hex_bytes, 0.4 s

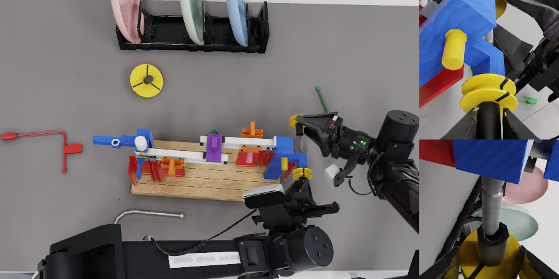R 229 708 370, -79 28 54, -32 -95 1, 38. L 213 709 233, 40 36 84, 72 -69 -4, 15. Camera 853, 4 91 42, 100 -4 0

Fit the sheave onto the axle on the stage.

8557FB7CB7FC7FC7F8FFF800800800800800800FFF
